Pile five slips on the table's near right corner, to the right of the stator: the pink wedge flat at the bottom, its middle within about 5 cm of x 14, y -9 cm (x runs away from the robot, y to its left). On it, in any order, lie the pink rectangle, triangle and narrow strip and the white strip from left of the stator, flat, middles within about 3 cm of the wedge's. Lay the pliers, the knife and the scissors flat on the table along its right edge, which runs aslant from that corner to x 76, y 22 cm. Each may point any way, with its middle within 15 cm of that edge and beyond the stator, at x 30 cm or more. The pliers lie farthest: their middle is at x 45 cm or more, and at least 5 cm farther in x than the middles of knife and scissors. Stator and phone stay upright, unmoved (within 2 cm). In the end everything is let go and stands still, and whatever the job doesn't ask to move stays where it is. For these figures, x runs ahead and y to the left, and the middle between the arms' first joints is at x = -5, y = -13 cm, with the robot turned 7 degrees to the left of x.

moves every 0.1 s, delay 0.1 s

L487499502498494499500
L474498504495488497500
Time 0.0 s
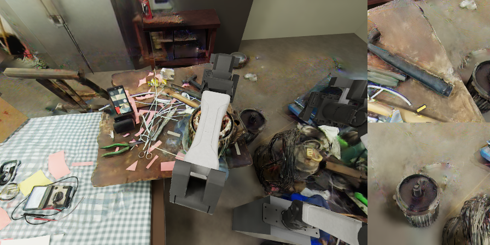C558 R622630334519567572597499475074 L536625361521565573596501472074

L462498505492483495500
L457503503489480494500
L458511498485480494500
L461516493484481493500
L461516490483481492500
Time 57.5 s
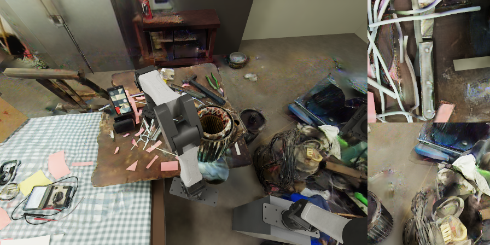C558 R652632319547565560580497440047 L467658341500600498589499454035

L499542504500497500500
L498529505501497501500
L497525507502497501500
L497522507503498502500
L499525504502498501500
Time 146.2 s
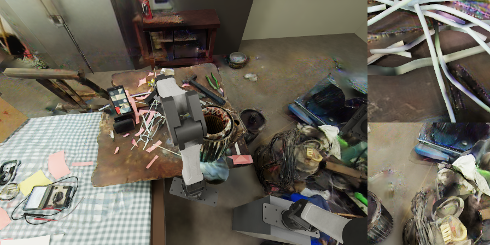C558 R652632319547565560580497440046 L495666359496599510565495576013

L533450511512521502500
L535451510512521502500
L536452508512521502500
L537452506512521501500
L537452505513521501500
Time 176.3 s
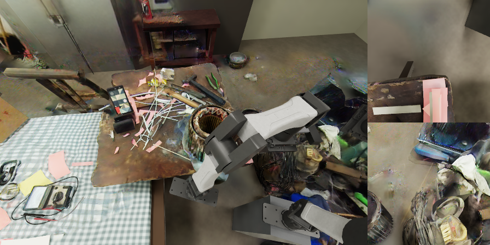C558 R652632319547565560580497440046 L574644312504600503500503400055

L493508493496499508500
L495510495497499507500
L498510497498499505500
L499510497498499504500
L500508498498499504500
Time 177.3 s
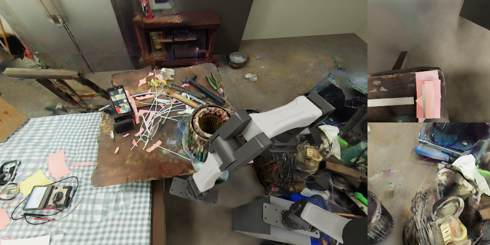C558 R652632319547565560580497440046 L572646310498600500501500400055

hold
hold
hold
hold
hold
hold
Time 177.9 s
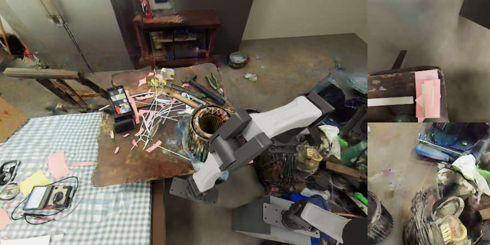C558 R652632319547565560580497440046 L572646310497600500501500400055

hold
hold
hold
hold
hold
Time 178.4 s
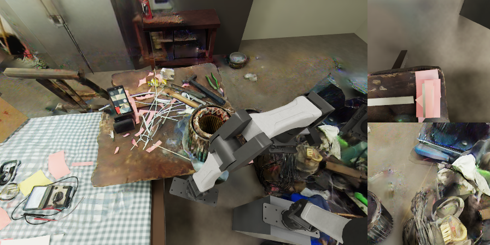C558 R652632319547565560580497440046 L572646310497600500501500400055

hold
hold
hold
hold
hold
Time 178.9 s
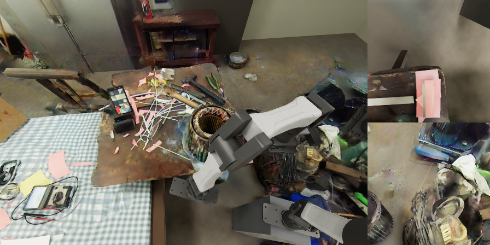C558 R652632319547565560580497440046 L572646310497600500501500400055

done
